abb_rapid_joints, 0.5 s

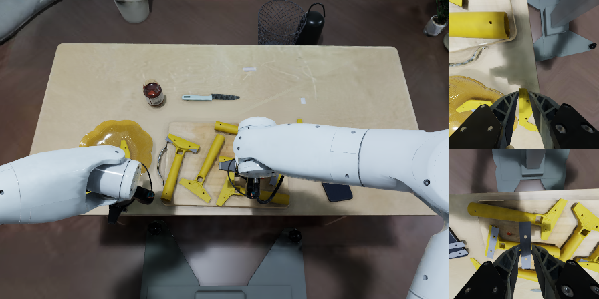R joints 18 -71 -43 -100 -8 -14 48, 408 -50 92, 13 -1 -99, -7 100 -2, 17. L joints -17 -34 51 -116 -19 45 -46, 320 272 48, 3 17 -99, -99 13 0, 17. Camera 154 11 851, 38 1 -93, 6 -100 2
T_ROB_R: MoveAbsJ [18.5,-71.3,-42.6,-99.7,-8.1,-13.9,48.4], vmax, fine, tool0;
T_ROB_R: g_MoveTo 17.0;
T_ROB_L: MoveAbsJ [-17.4,-33.9,50.8,-115.5,-18.9,44.9,-46.0], vmax, fine, tool0;
T_ROB_L: g_MoveTo 16.8;

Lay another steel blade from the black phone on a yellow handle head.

T_ROB_R: MoveAbsJ [16.4,-79.6,-39.8,-96.4,-19.5,-23.8,43.4], vmax, fine, tool0;
T_ROB_R: g_MoveTo 12.8;
T_ROB_L: g_MoveTo 12.9;
